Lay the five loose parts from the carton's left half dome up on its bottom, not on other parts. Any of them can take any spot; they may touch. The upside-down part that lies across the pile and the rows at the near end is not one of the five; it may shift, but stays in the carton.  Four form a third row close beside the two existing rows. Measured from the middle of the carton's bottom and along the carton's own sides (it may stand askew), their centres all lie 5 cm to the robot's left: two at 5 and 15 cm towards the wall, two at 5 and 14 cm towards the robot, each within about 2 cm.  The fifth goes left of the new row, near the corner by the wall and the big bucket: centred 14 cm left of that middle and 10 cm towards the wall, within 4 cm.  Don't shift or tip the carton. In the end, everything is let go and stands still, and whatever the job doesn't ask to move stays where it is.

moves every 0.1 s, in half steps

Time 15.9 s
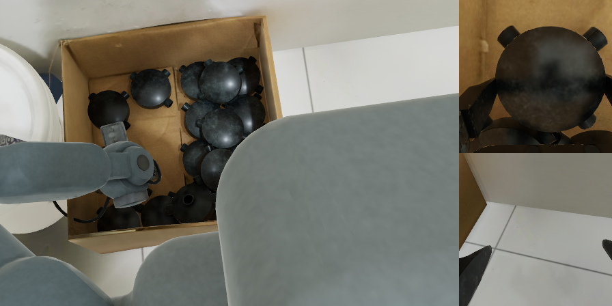C576 R590755332467557575591499541102e635662202 L444807309484598514595511529089e400662282

L500498500500500500484
L500478500500500500484
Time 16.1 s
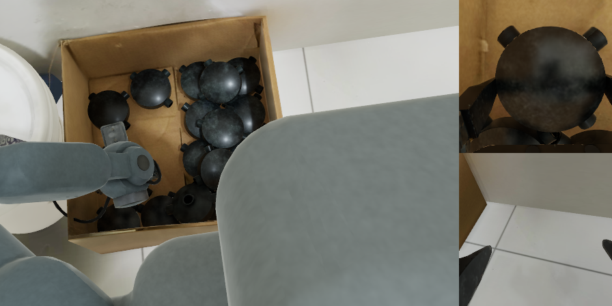C576 R590755332467557575591499541102e635662202 L444806309484598513595511529089e400661282

L500458502500500500484
L501468504e482486483
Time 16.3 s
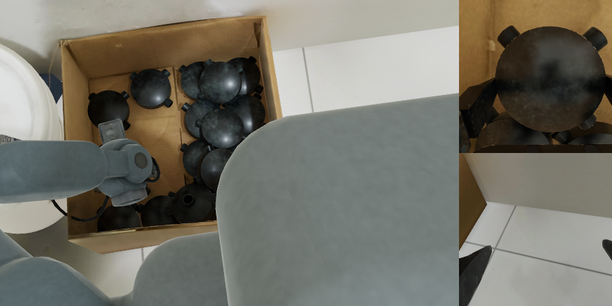C576 R590755332467557575591499541102e635662202 L444802309484598514595512529089e399660281

L502488502e492500487
hold
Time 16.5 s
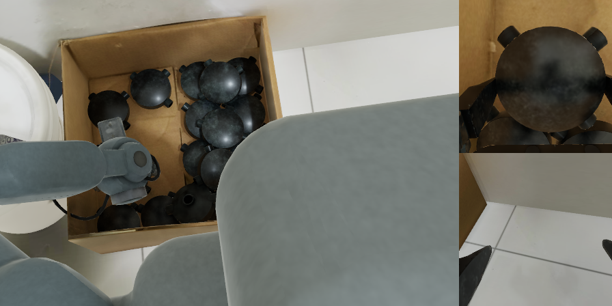C576 R590755332467557575591499541102e635662202 L444801309484598514595511529089e398660279

hold
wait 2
L512498524
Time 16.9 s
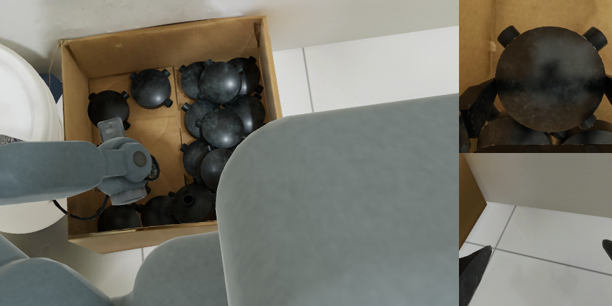C576 R590755332467557575591499541102e635662202 L444801310484598513595511529089e398660280

L525498550
L541494591500502498490
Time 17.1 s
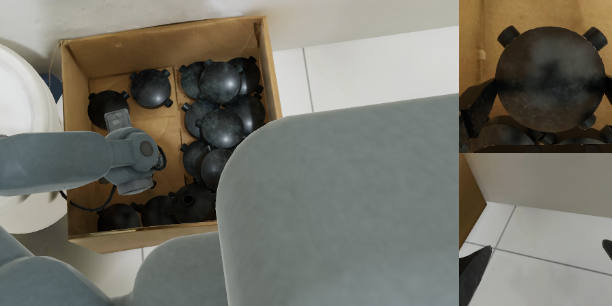C576 R590755332467557575591499541102e635662202 L448801315485598512595511528089e401661283

L543492614
L540492620e543522537
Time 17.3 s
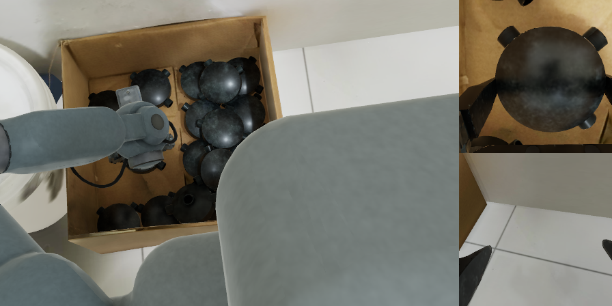C576 R590755332467557575591499541102e635662202 L453801326485598512596511527089e406662288

L536494607502500500490e542526529
L521514562
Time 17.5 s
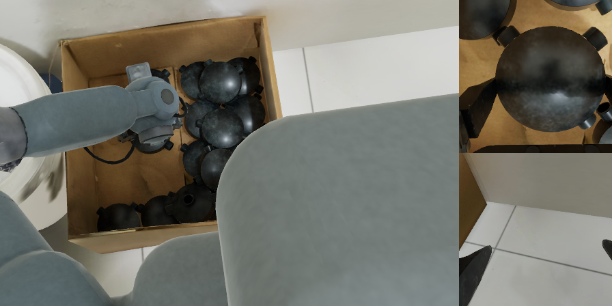C576 R590755332467557575591499541102e635662202 L456800335486598513596510527089e409665290

L509530532
L497534506
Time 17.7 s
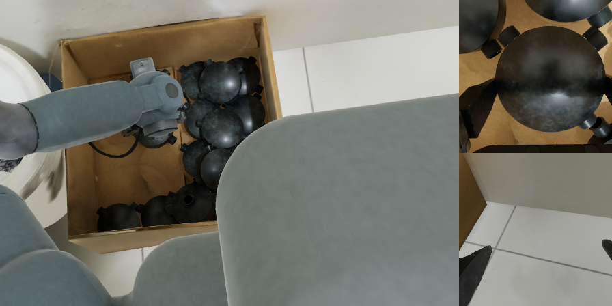C576 R590755332467557575591499541102e635662202 L457803338486598513596510528089e412667292

L498528502
L498516502500500500514
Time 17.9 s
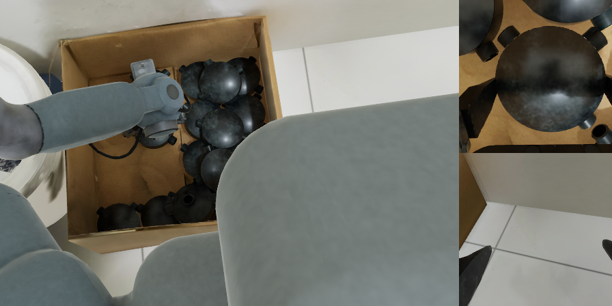C576 R590755332467557575591499541102e635662202 L457806338486598513595510528089e413668292

L498508500500500500513
L500502500500500500511
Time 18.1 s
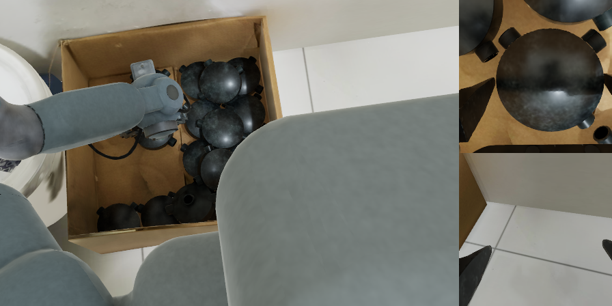C576 R590755332467557575591499541102e635662202 L457806338485598513595511528099e413668292

hold
hold
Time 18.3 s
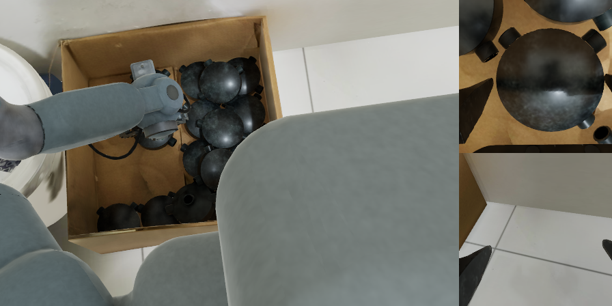C576 R590755332467557575591499541102e635662202 L457806338486598513595511528100e413668292

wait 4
L501472492498506500494
L502444484496510499494
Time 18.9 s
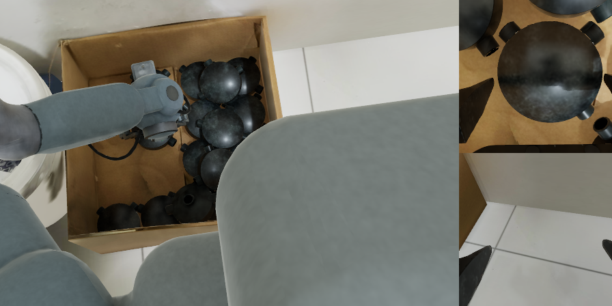C576 R590755332467557575591499541102e635662202 L457803336486598511596511525098e412666292

L493454469488526498495
L490480450480542497500
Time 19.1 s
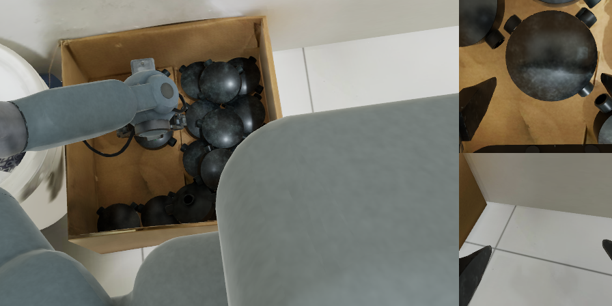C576 R590755332467557575591499541102e635662202 L457799334488599509598511517095e409663291

L479494440480548499500
L479496442480548497500e481478493
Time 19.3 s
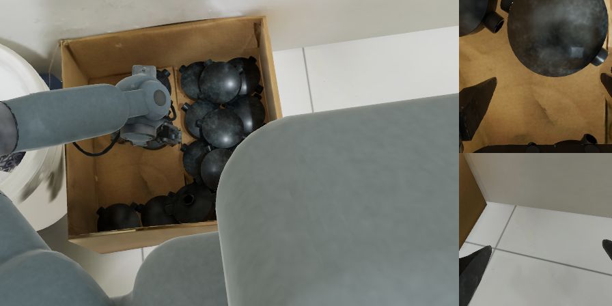C576 R590755332467557575591499541102e635662202 L455799325490599502599510494095e407660291

L478496436478546497500e484476496
L474496431478546499500
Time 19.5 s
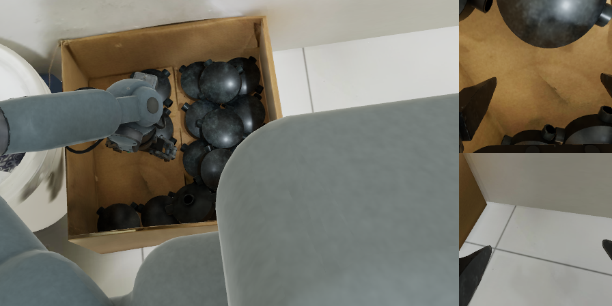C576 R590755332467557575591499541102e635662202 L452799318491599495597508476095e405657291

L472496419478548499500
L468496404478546499500
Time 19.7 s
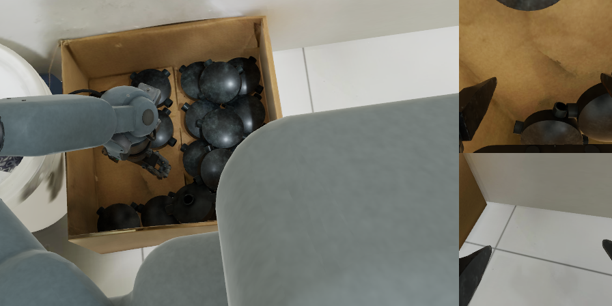C576 R590755332467557575591499541102e635662202 L450799309490599489591504458095e405655291

L466498396482538499500e491466507
L467496396486530498500e493464507
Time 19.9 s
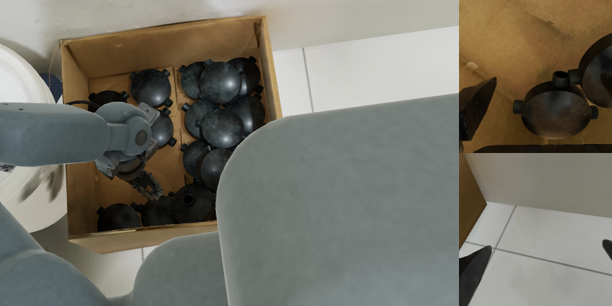C576 R590755332467557575591499541102e635662202 L446799299489598485585501447095e404652291

L472496419490522498500
L481496440492514499500
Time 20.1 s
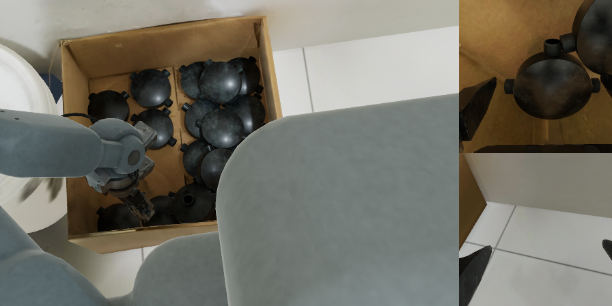C576 R590755332467557575591499541102e635662202 L444799290489598482581498441095e403650291

L492496474496508499500e506486511
L497498493e510488516
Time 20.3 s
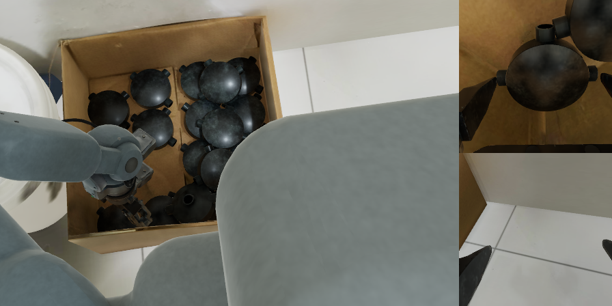C576 R590755332467557575591499541102e635662202 L443799288489597481579497439095e403649292

L499498506
L497498504
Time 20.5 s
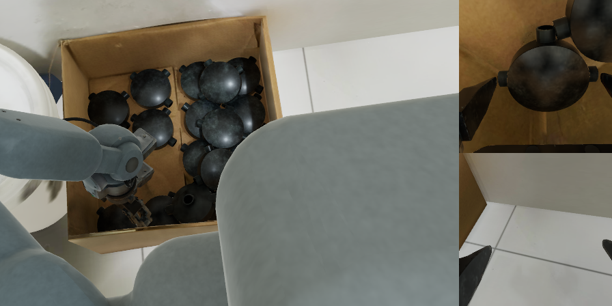C576 R590755332467557575591499541102e635662202 L443799288488597481579497439095e404649292

L499498504
L499498504
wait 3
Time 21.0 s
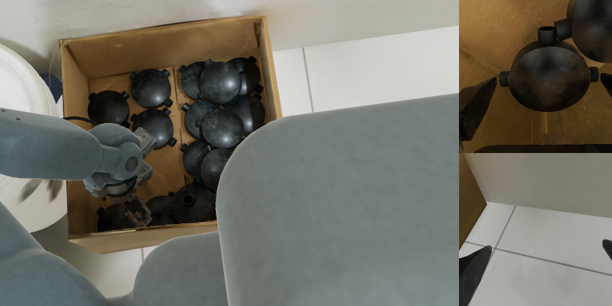C576 R590755332467557575591499541102e635662202 L443798289488597481579497439095e404649292

hold
L498512498
L497524495
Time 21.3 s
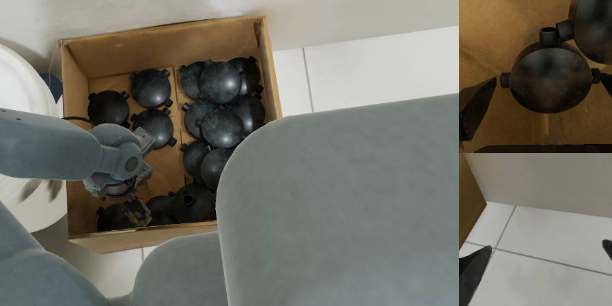C576 R590755332467557575591499541102e635662202 L443800289488598481579498439095e404649293

L497528491e528508527
L497526491e535500534
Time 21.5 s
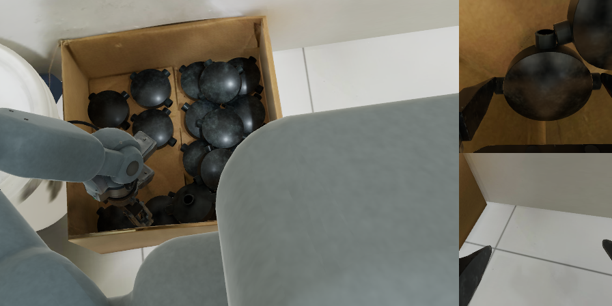C576 R590755332467557575591499541102e635662202 L443803288489598481580497440095e407650295

L492520497
L490518498
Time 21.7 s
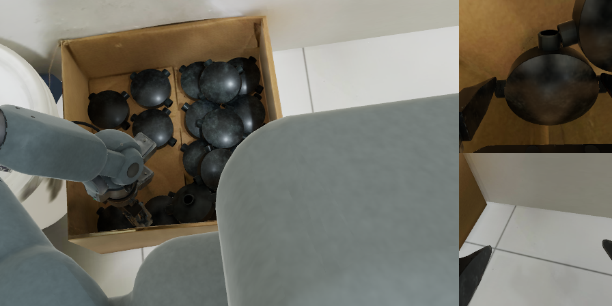C576 R590755332467557575591499541102e635662202 L442804288488598481579498439095e409650297

L497512495500500502473e525498522
L499506496500500500473e528490527
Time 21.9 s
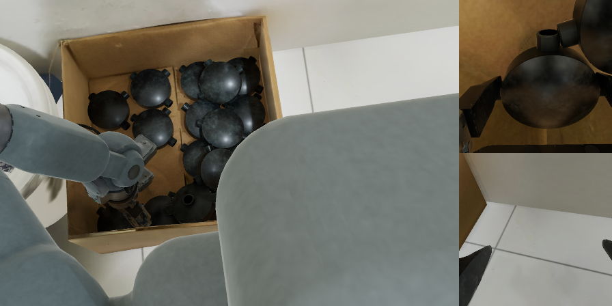C576 R590755332467557575591499541102e635662202 L443805287489598481580498440086e411650299

L498500502500502500481
L496500499500500502484
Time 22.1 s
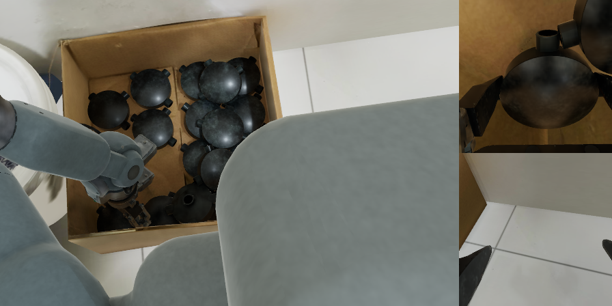C576 R590755332467557575591499541102e635662202 L443805287489598481580498440084e412649300

L498482502500500502484
L497466506500500500484e509462518
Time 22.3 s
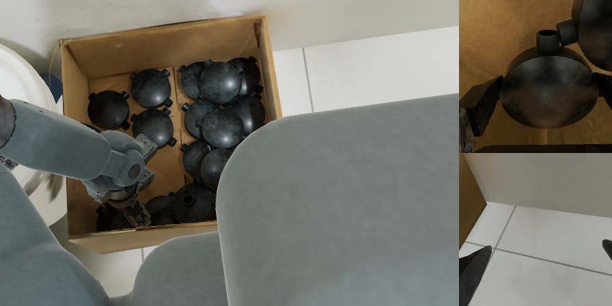C576 R590755332467557575591499541102e635662202 L443803287488597481580498440084e413647301

L504454513e513450522
L508450513
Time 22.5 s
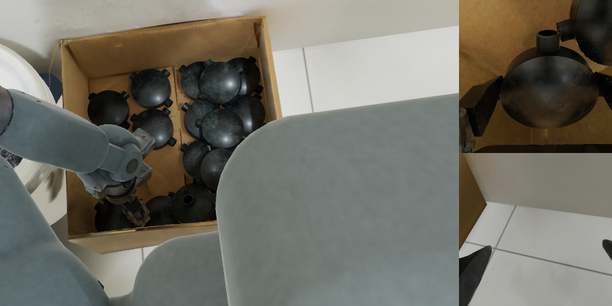C576 R590755332467557575591499541102e635662202 L443799289488597481580498440084e413643303

L507468507
L504490501
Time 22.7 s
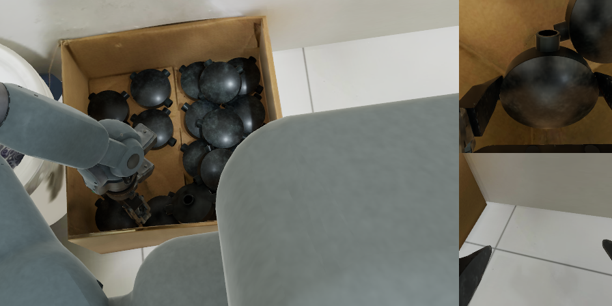C576 R590755332467557575591499541102e635662202 L444796290488598481580498440084e413640303

hold
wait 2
L513488518500498500490
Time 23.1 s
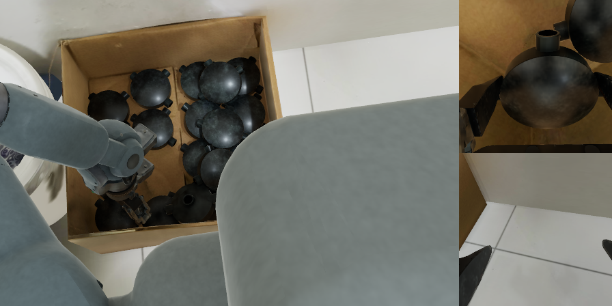C576 R590755332467557575591499541102e635662202 L444796290488598481580498440084e413640303

L526474538500496502490
L547470574502492500490
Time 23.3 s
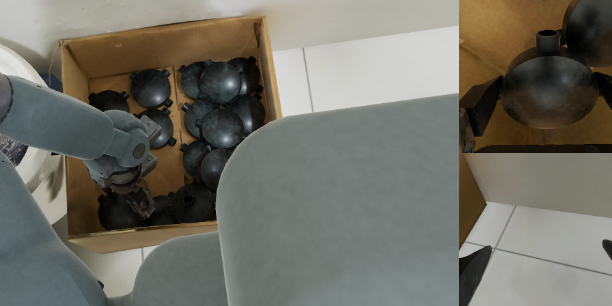C576 R590755332467557575591499541102e635662202 L447793293488597479581498442084e416638305

L557474592502490498490e555474539
L558502598504490499490e572496545
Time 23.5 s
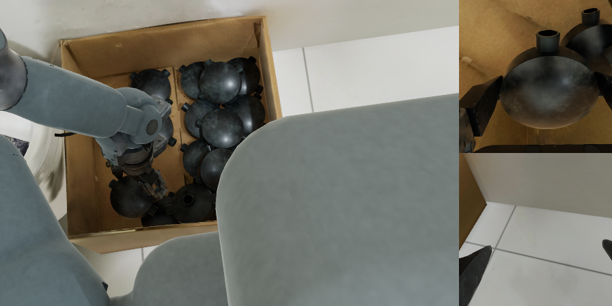C576 R590755332467557575591499541102e635662202 L453791302490597479584497445084e421637309

L552528597504490503490
L540544571502492502490
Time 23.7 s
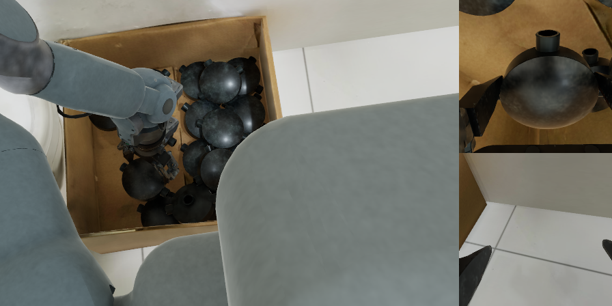C576 R590755332467557575591499541102e635662202 L458794311489597480585499448084e428640312

L534550556502494500490
L516544527
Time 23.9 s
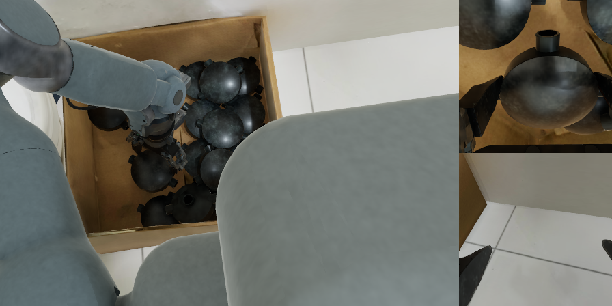C576 R590755332467557575591499541102e635662202 L461799315489597480586499450084e432644313

L508536513e531524507
L504528503e527516506
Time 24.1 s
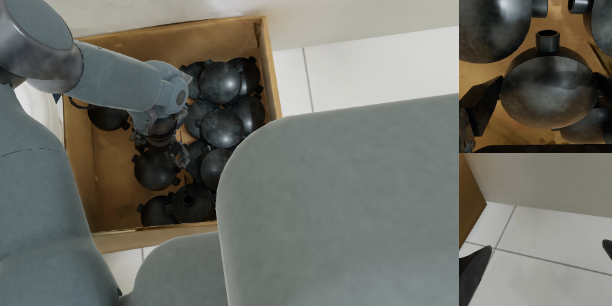C576 R590755332467557575591499541102e635662202 L461801316490597480587499450084e434646314

L500524502
L498514500500500500514
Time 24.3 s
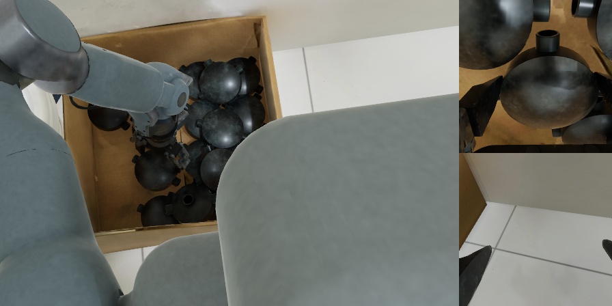C576 R590755332467557575591499541102e635662202 L461804316489597480587499450085e436648314

L502506500500500498512
L504502501500500498509
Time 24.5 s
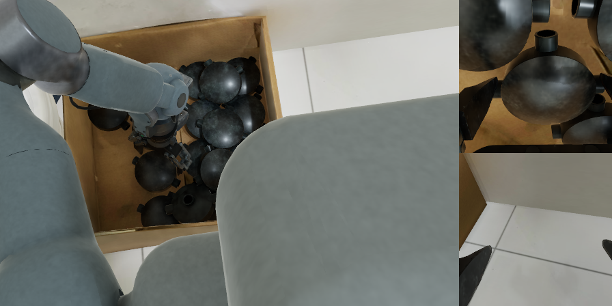C576 R590755332467557575591499541102e635662202 L461804316490597480587499450094e436648314

hold
hold
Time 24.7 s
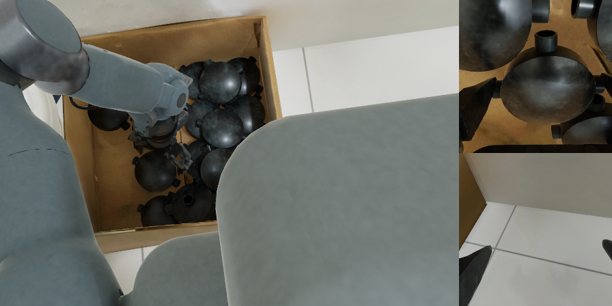C576 R590755332467557575591499541102e635662202 L461804316490597480587499450095e436648314

hold
L501474504
L503446509502498498500
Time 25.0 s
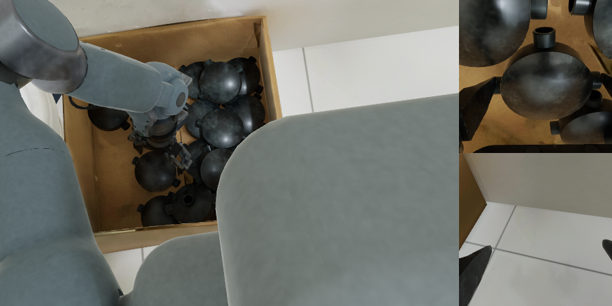C576 R590755332467557575591499541102e635662202 L461801316490597480587499450095e434645314

L496422526521490493506
L491416531536484487506
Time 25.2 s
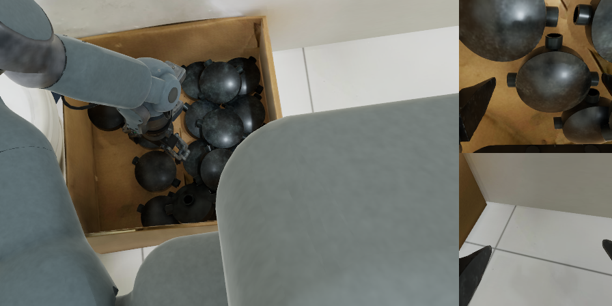C576 R590755332467557575591499541102e635662202 L460794321494599491589501455098e428638312

L487414516537482485505
L492418515537484485500
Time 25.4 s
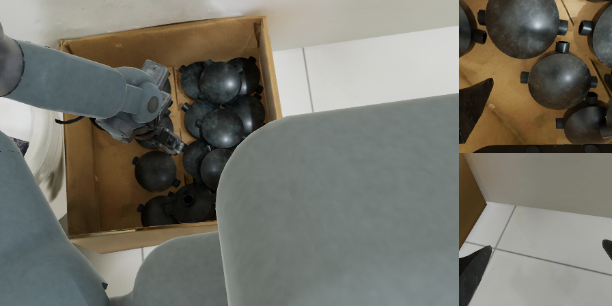C576 R590755332467557575591499541102e635662202 L458785324499600505592503461100e418630307

L489420517539482486500
L489420519539482486500e409466423
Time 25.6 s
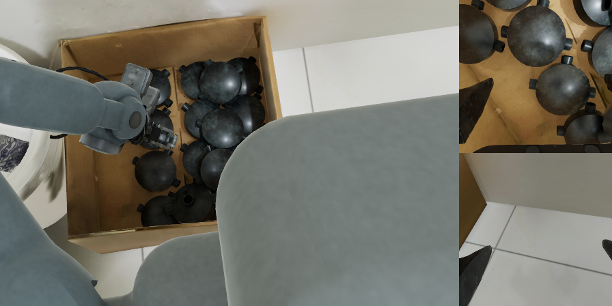C576 R590755332467557575591499541102e635662202 L457777327503598521595504468100e409626301

L488424514537482485500e415480420
L493428517537482485500
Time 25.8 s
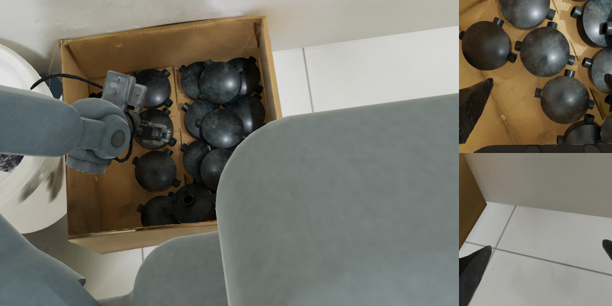C576 R590755332467557575591499541102e635662202 L455770330506593535597503475100e401624293

L494444511528488488500
L495460505520490491500
